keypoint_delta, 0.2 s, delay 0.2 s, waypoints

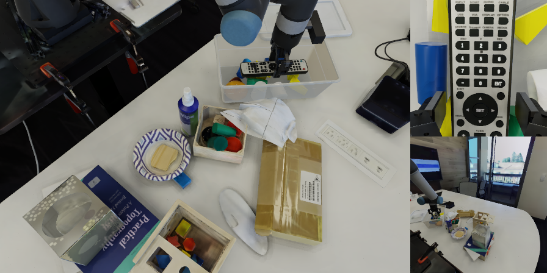R 218 610 555, -1 100 4, 7 4 -100, 58. Camera 670, 1 89 45, 100 -1 0

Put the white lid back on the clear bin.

R500466500502501483501500519
